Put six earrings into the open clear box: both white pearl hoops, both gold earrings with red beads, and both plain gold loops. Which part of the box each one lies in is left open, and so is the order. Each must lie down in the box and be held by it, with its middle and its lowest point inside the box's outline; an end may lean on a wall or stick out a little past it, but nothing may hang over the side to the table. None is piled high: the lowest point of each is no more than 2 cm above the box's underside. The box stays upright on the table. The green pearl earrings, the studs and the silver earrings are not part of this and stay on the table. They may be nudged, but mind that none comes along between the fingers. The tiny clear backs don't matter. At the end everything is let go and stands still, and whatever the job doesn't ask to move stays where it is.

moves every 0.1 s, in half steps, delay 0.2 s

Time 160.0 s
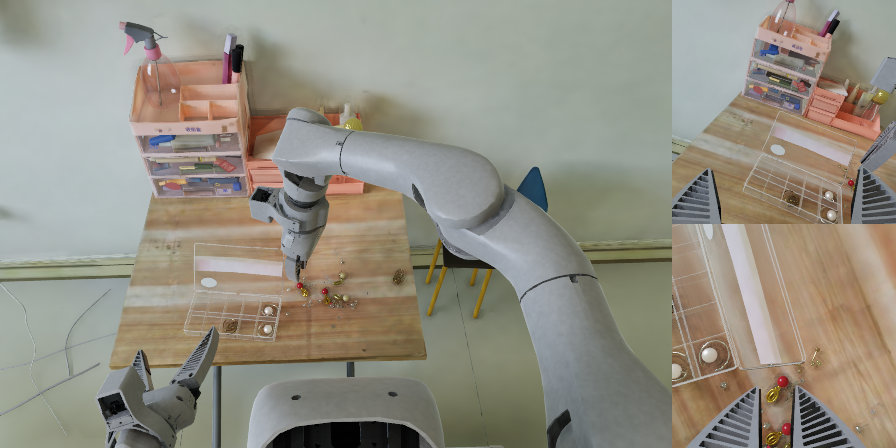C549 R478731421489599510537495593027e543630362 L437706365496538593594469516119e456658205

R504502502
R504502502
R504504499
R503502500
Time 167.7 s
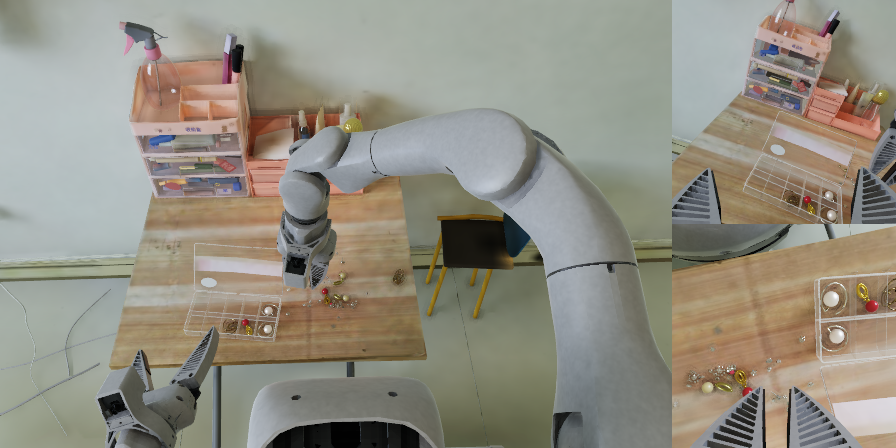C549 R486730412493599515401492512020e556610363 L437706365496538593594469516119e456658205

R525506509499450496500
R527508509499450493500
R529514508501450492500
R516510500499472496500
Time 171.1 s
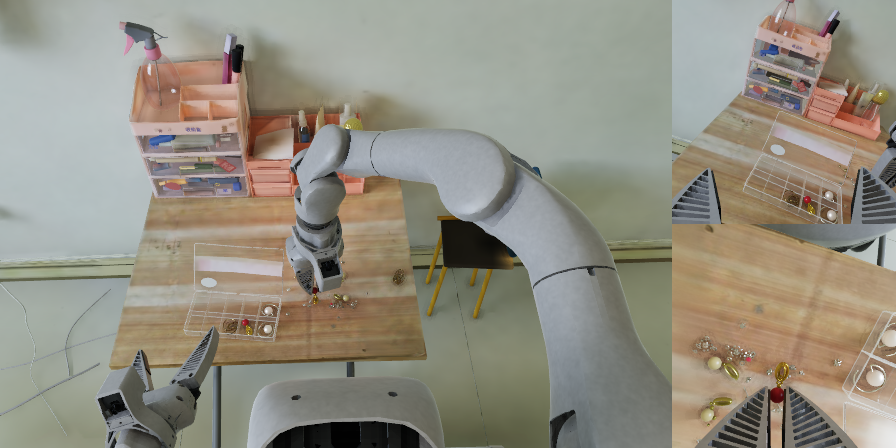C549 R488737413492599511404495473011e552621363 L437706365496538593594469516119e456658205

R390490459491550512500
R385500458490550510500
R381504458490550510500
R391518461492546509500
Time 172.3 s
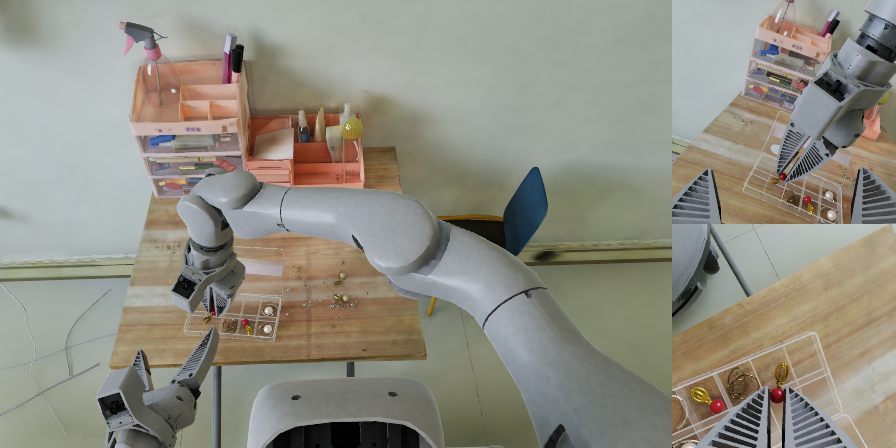C549 R441737400483598509411481542011e527639354 L437706365496538593594469516119e456658205

R499502493
R499502496
hold
hold
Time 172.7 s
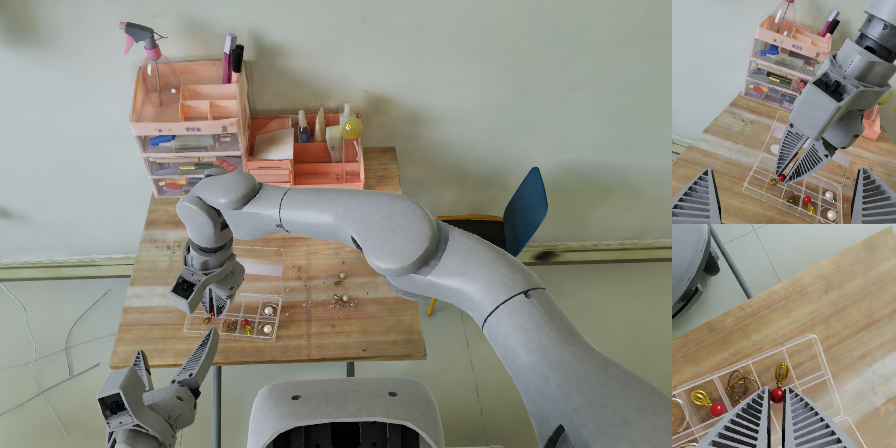C549 R440737399483598509411481542011e527639354 L437706365496538593594469516119e456658205

hold
R500506500
R503514500
R503512500500500500514
R500504503500500500509
R498500504
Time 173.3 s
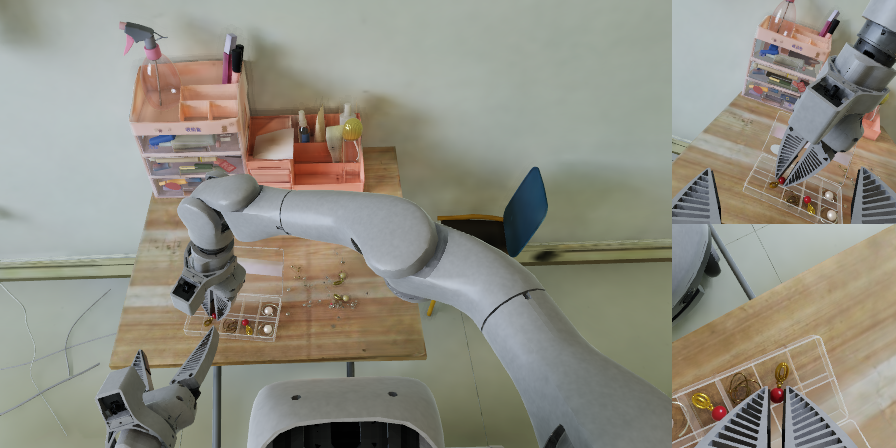C549 R441739399484598508412482543013e527640353 L437706365496538593594469516119e456658205

hold
hold
hold
R516486500500502500500
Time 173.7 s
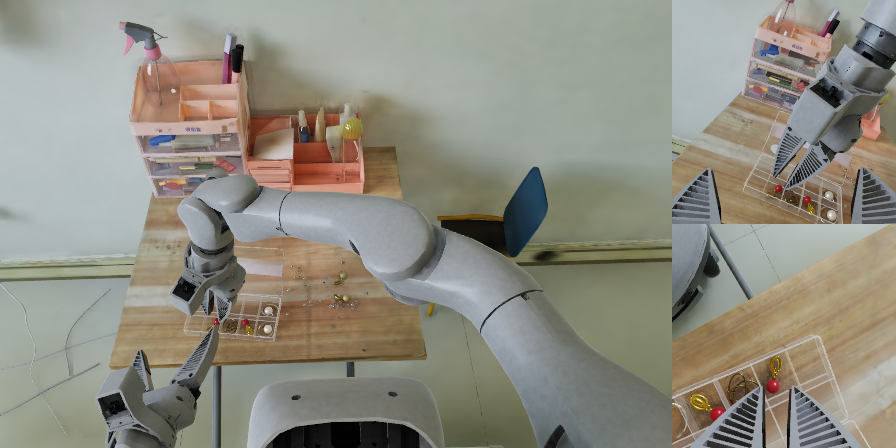C549 R440739399484598508412482544020e526641353 L437706365496538593594469516119e456658205

R532472498500504500500
R566452517498522501507
R594446526494536499507
R615452540495542497512e597458533
R620460543496542498509e595468524
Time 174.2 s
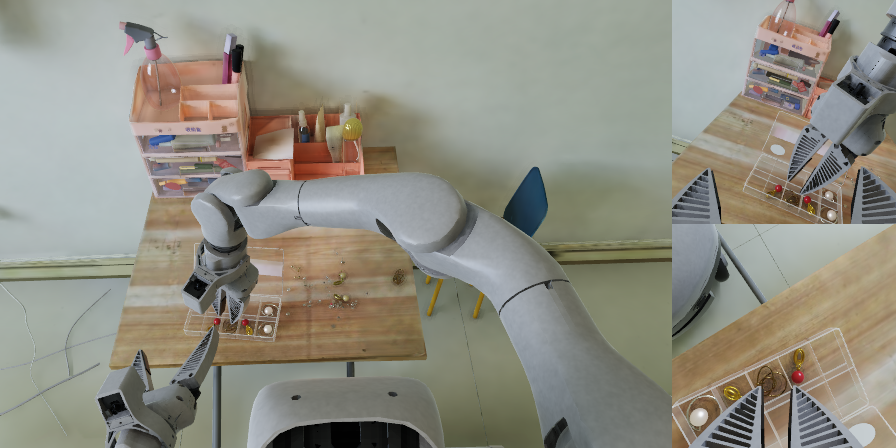C549 R447736397485599507414483548022e535634358 L437706365496538593594469516119e456658205

R627474543495544497512
R626476544495546497509
R623482546495544497512
R625488547495544497509
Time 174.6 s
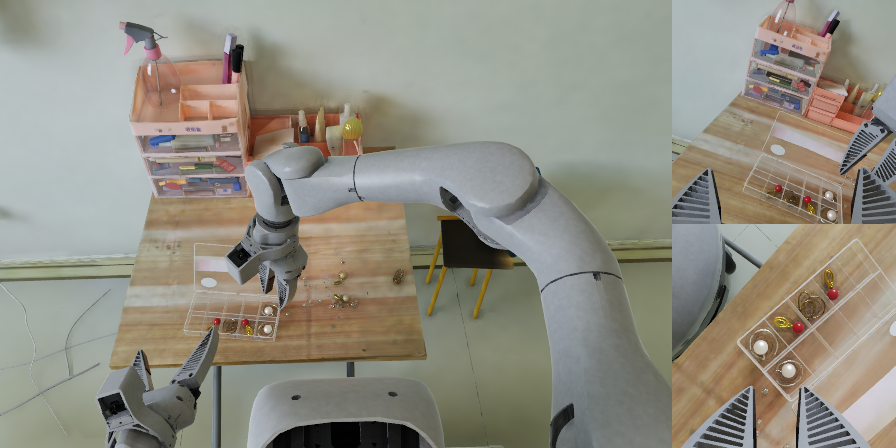C549 R470730403489599505431488571037e553627363 L437706365496538593594469516119e456658205

R625492547495544497512
R625494547496544495509
R624500548496544495508
R622502549496544495500
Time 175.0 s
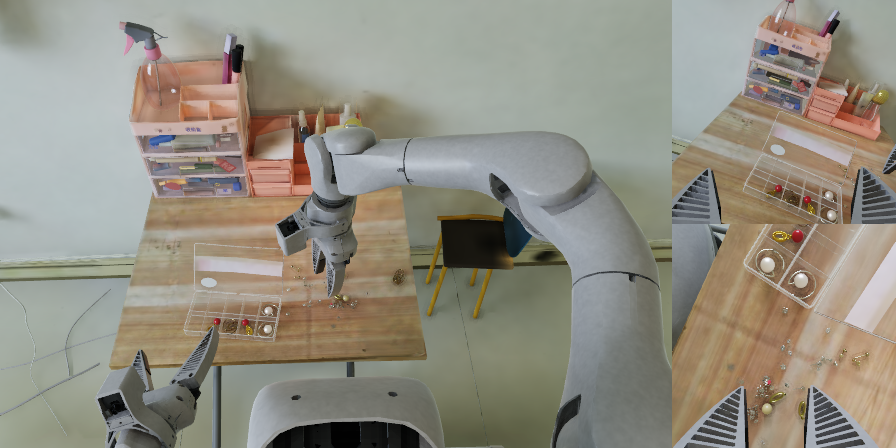C549 R496728412494600503458494591053e568625364 L437706365496538593594469516119e456658205

R620510553498546494500
R618518550498544494500
R595524540498536497500
R573524534496530498500
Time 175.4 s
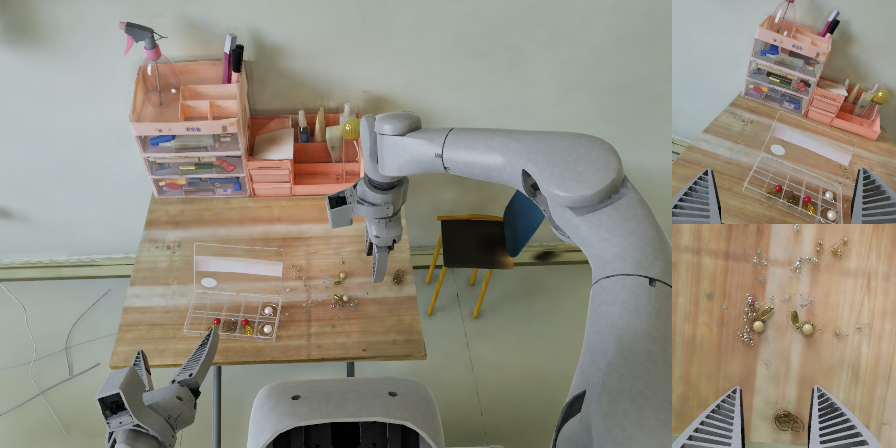C549 R519729423498600503487497599058e575626362 L437706365496538593594469516119e456658205

R538516516496516498500
R510508503
hold
hold
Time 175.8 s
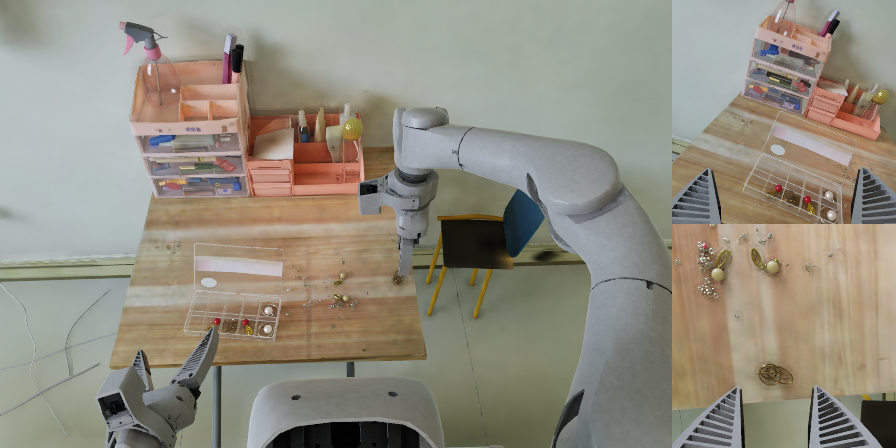C549 R531733429500600501503499600058e576630362 L437706365496538593594469516119e456658205

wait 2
R499528498500514500496
R498554497500530500500
R495554497500524500500
R498544497500510500500
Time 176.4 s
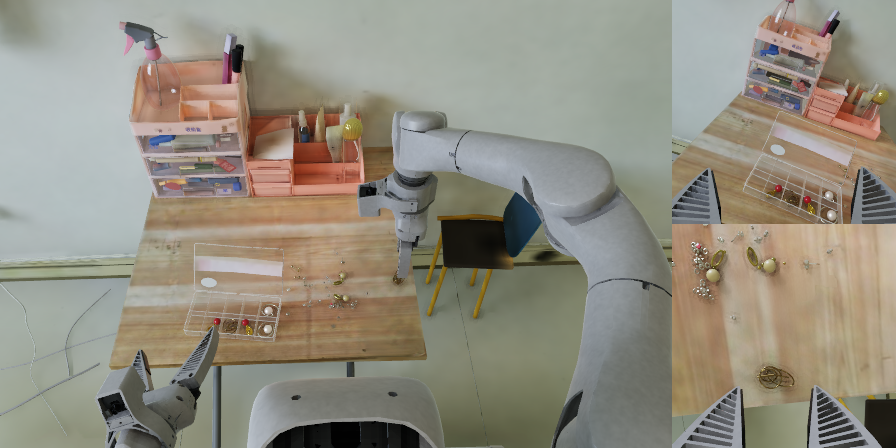C549 R531736429500600501509499600056e575632362 L437706365496538593594469516119e456658205

R496528501
R496520501
R494512502
R494506502
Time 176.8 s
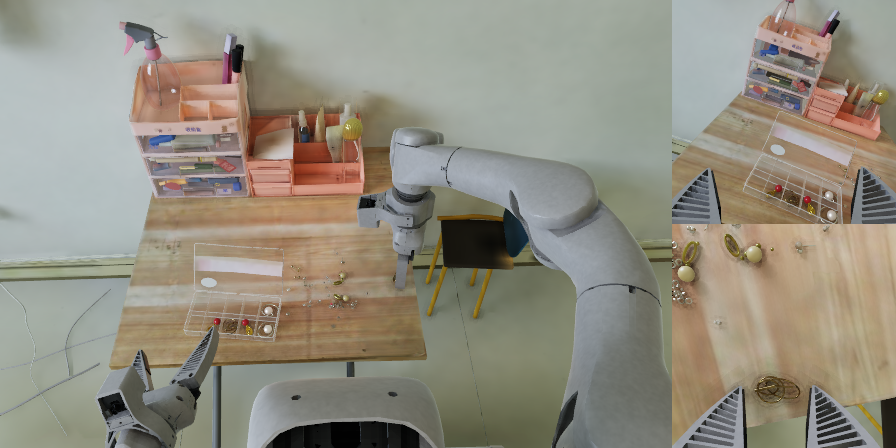C549 R531744428501600501517499599054e573637362 L437706365496538593594469516119e456658205

R494502502501500502495
R494500505501500502495
R494498502501500502492
R496498501501500502492
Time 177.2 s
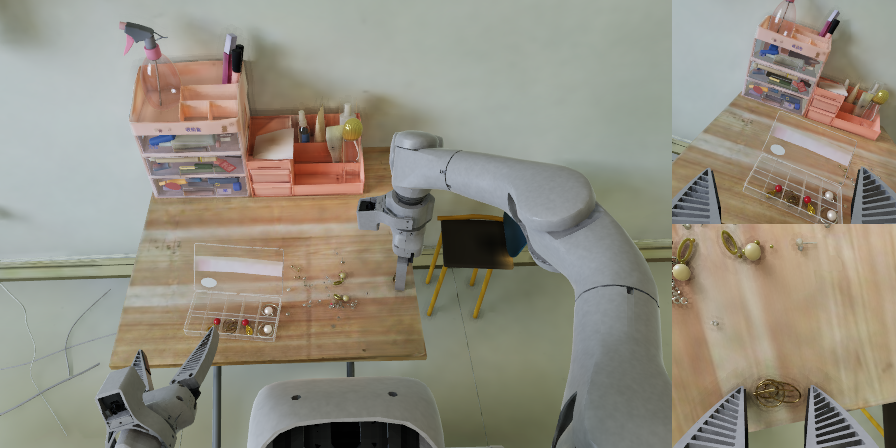C549 R531746428501600501517499599051e572638362 L437706365496538593594469516119e456658205

R496500501500500500492
R497494502500500500492
R497494502501500502492
R498496501501500502492
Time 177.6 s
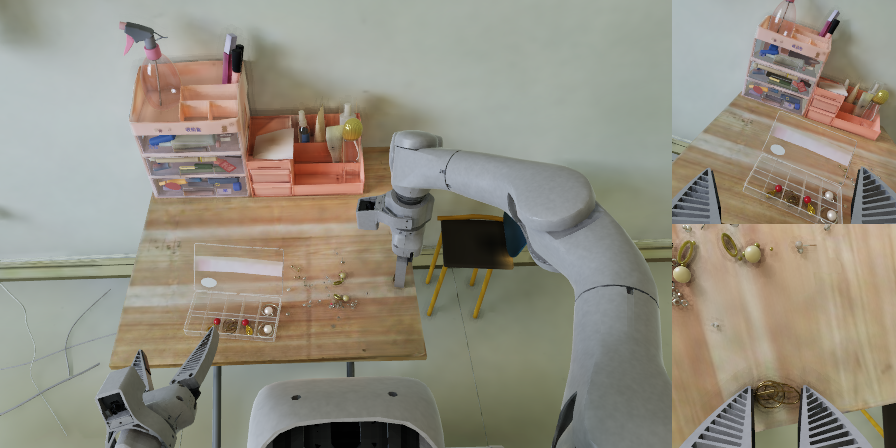C549 R531745428501600501517499599039e572638362 L437706365496538593594469516119e456658205

R500494503500500500495
R500494503500502500495
R495482504501500502506
R492470503
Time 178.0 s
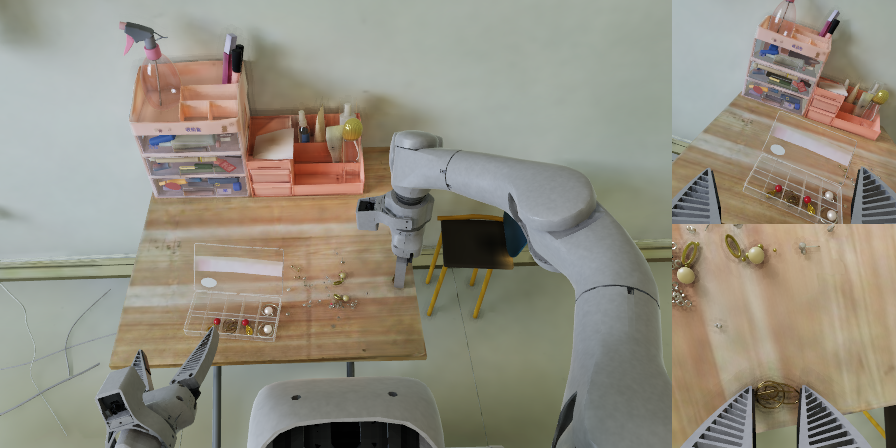C549 R531745428501600501517499599038e572638362 L437706365496538593594469516119e456658205

R468450497504504502500
R441438490505506506500
R412440482506506508500
R400448476506508508500
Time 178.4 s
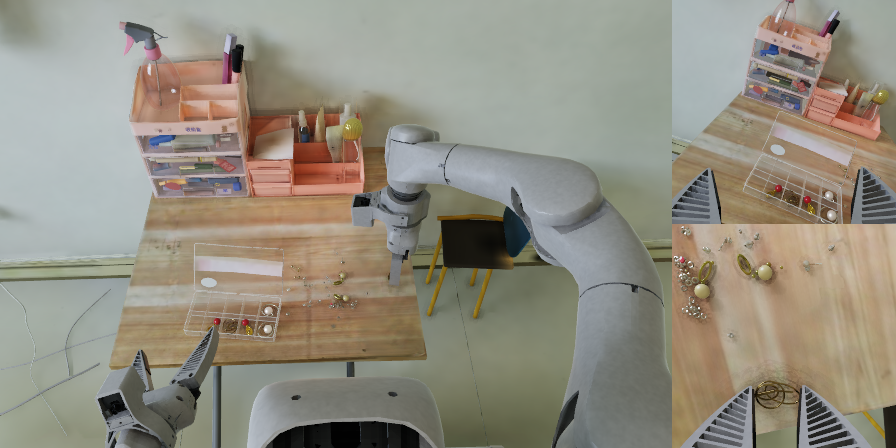C549 R526740426499600501518499598038e572635362 L437706365496538593594469516119e456658205

R388460471505508509500
R386470468506508511500
R385484460505508509500
R387492456503506508500
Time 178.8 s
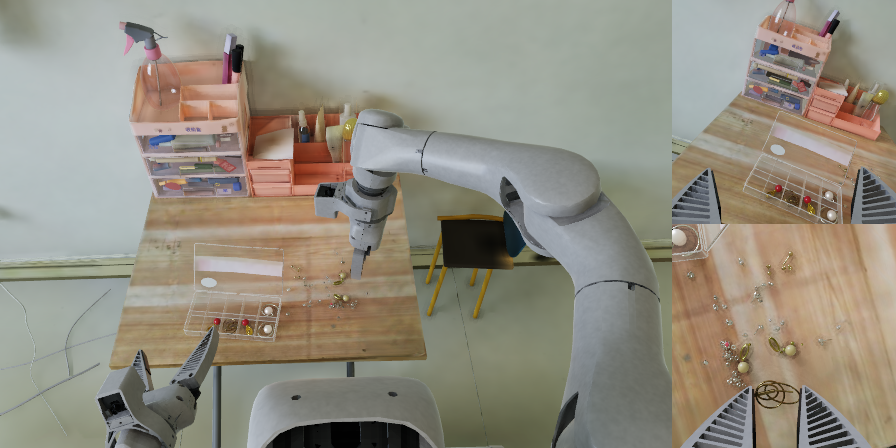C549 R509730423493600505523496597038e568632363 L437706365496538593594469516119e456658205

R384496456502506509500
R383500457502508509500
R383504454502508509500
R381504456503506510500
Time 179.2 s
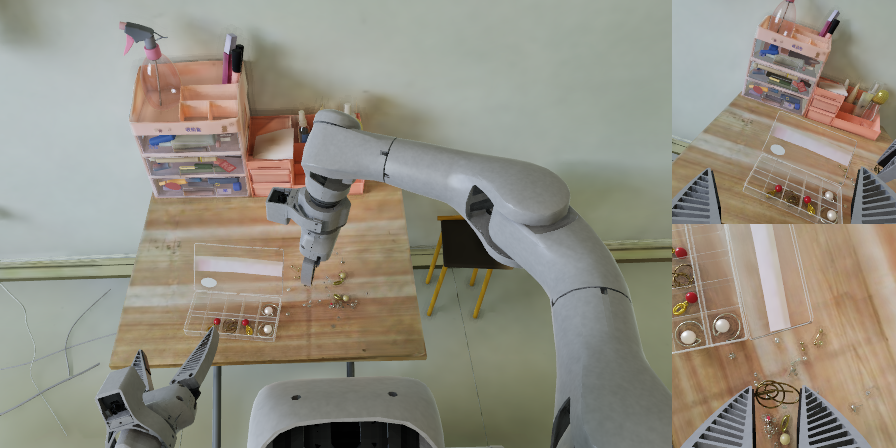C549 R485726416486599510528494596038e557638363 L437706365496538593594469516119e456658205

R380502464503506510500
R381508461503506510500
R380514457503506510500
R380520454501506512500
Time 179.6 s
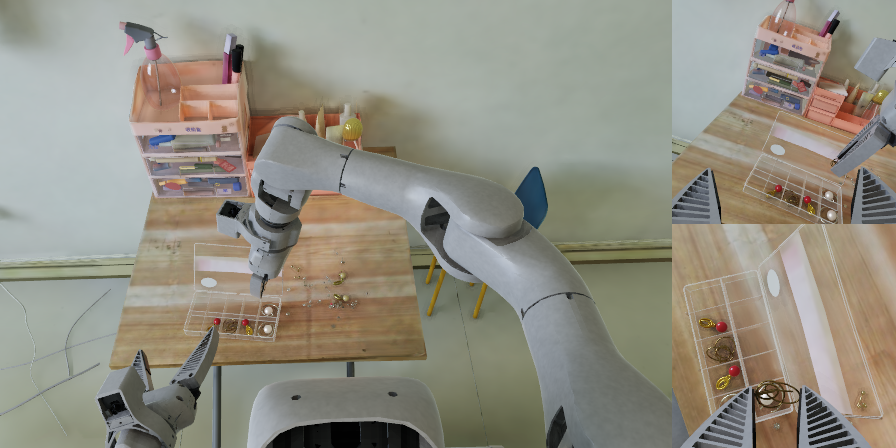C549 R459726409479597514535494594038e541642359 L437706365496538593594469516119e456658205

R387528456500506510500e429512461
R397534459500506510500e436506461
R429528484503504508500
R456532486
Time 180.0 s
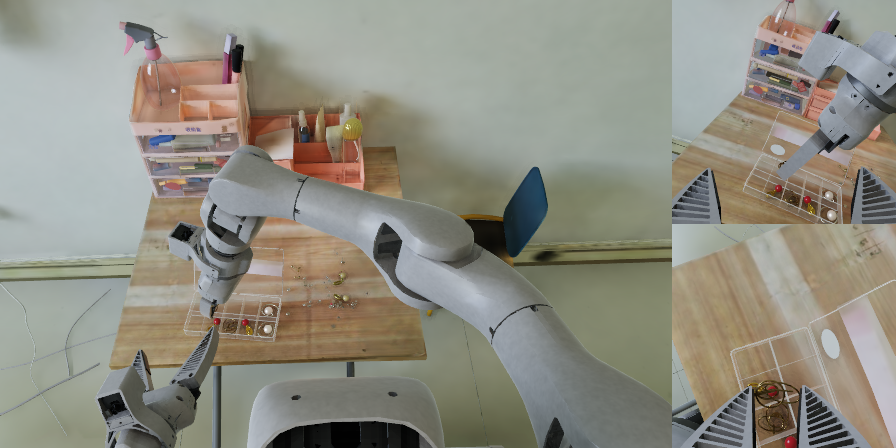C549 R439730401474595516539496592038e528646352 L437706365496538593594469516119e456658205

R484522492
R492508496
hold
hold
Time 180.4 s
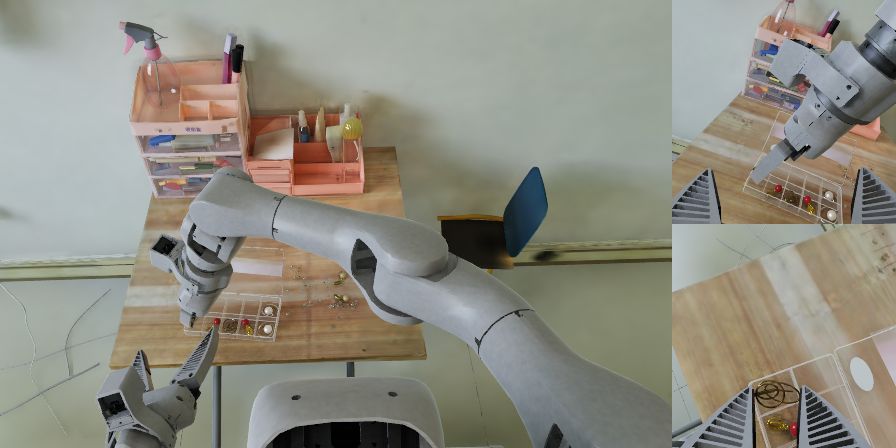C549 R429735399471594518541496591038e521648348 L437706365496538593594469516119e456658205

hold
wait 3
R502506499
R506512498
R504512499
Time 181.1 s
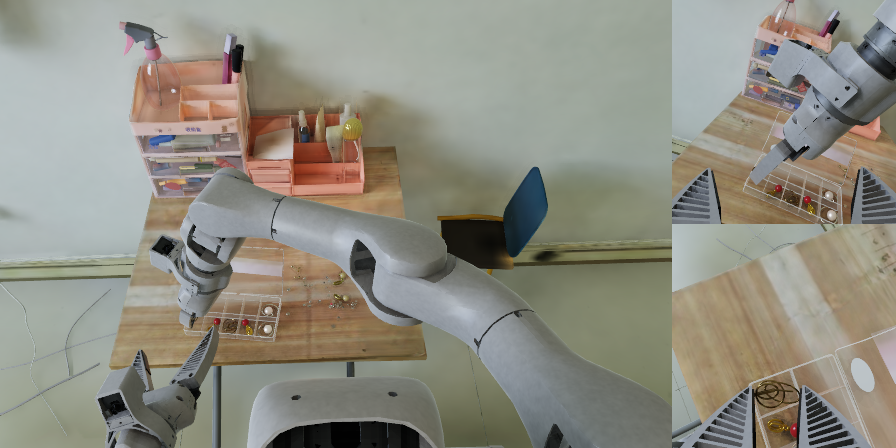C549 R429735399471594518541496591038e521648348 L437706365496538593594469516119e456658205

R503512500
R501506502501502502514e509496508
R501502502500502500508e509496508
R501492512
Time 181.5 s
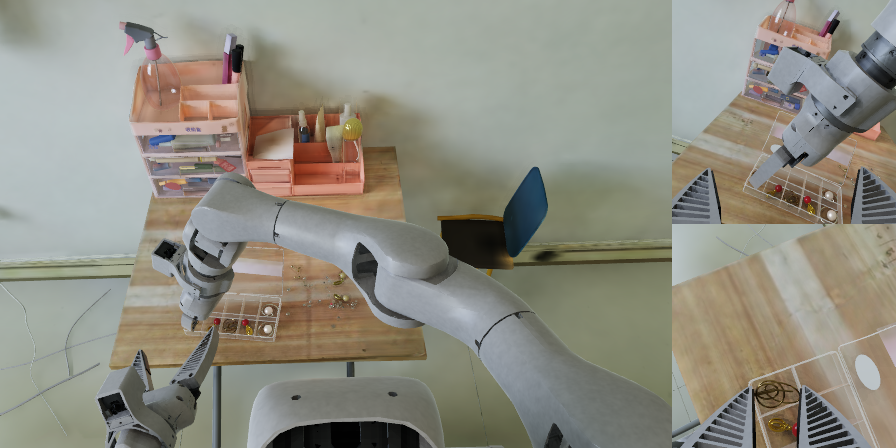C549 R429738398471594517541496591040e522649348 L437706365496538593594469516119e456658205

R499490508
R499494506
R499494506
R500478503
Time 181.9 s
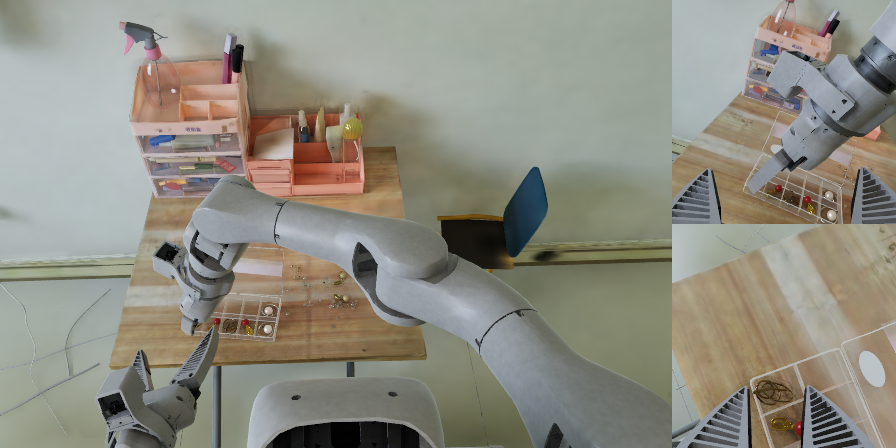C549 R430739398471594517542496591046e522648348 L437706365496538593594469516119e456658205

R500462497
R499432483500500500516
R500414474500500500516
R501410469500500500519e514462522
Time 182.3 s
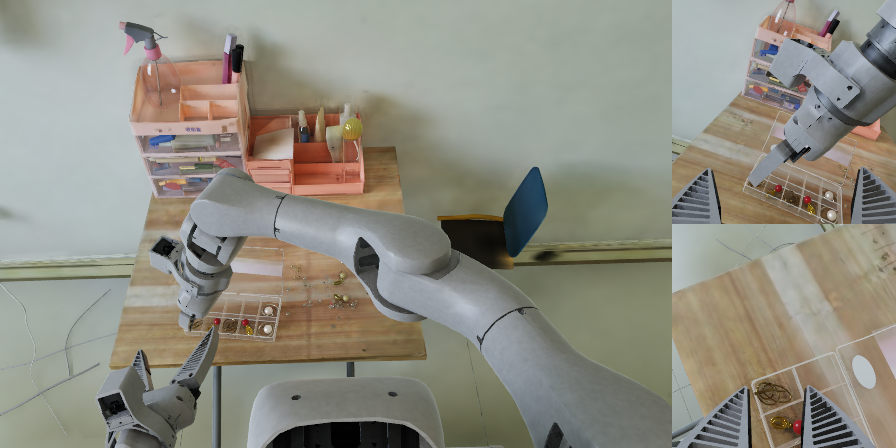C549 R429733397471594518542496591049e523646349 L437706365496538593594469516119e456658205

R501414466500500500511e513460520
R504444492504500499506
R503478500
R502496499
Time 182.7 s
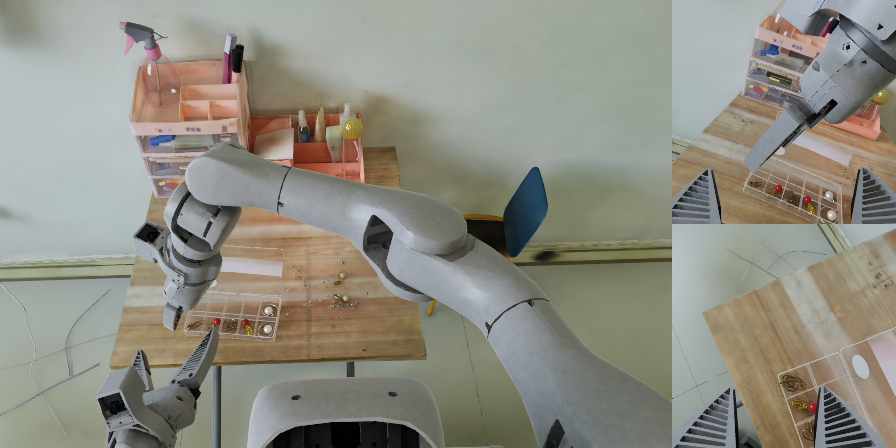C549 R429717391471594518542496591069e525641352 L437706365496538593594469516119e456658205

hold
hold
hold
hold
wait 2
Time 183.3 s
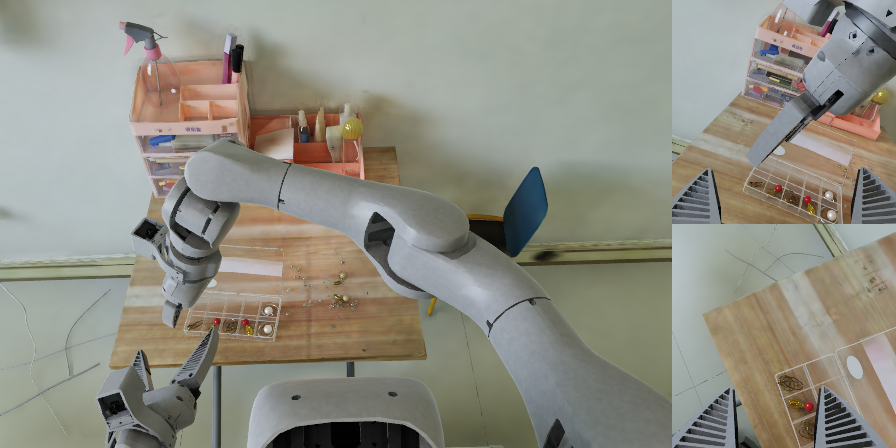C549 R429716391471594519542495591070e525640353 L437706365496538593594469516119e456658205

hold
hold
hold
hold
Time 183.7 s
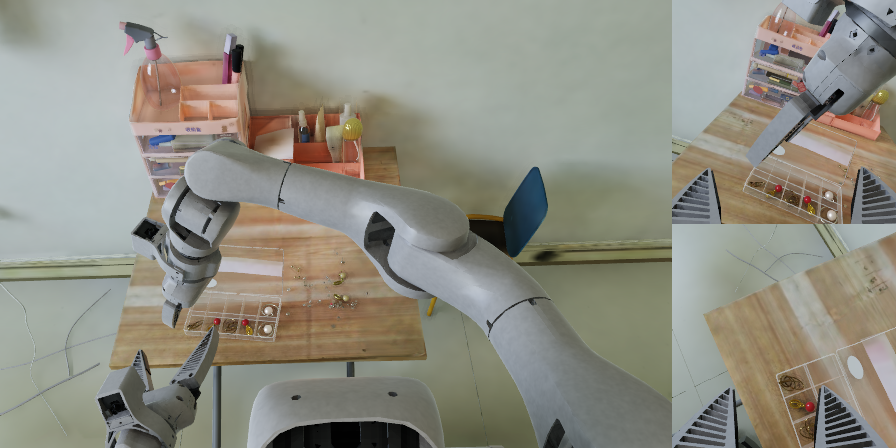C549 R429716391471594518542495591070e525640353 L437706365496538593594469516119e456658205

hold
hold
hold
hold
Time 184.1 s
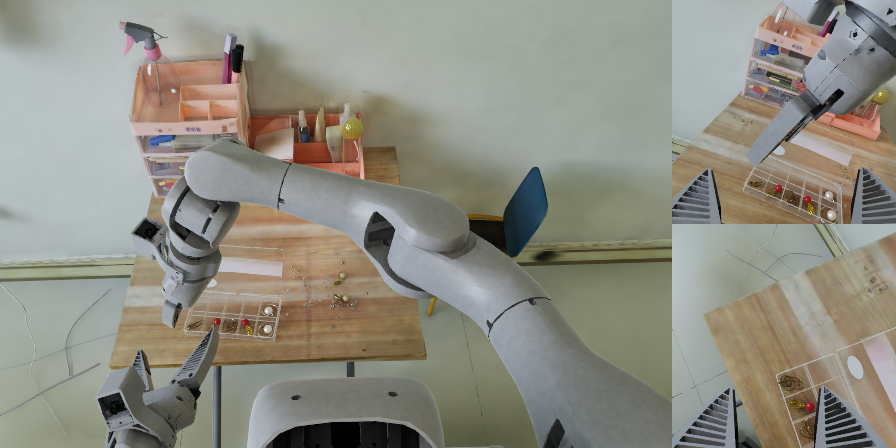C549 R429716391471594518542495591070e525640353 L437706365496538593594469516119e456658205

hold
hold
hold
hold
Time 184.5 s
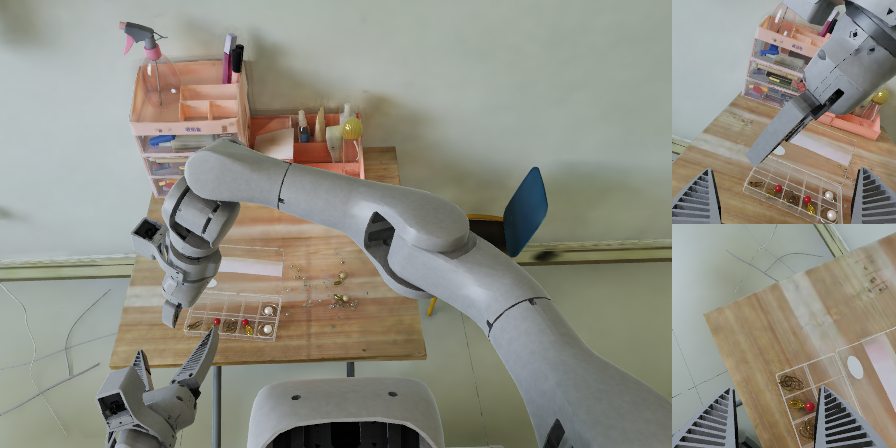C549 R429716391471594518542495591070e525640353 L437706365496538593594469516119e456658205

done
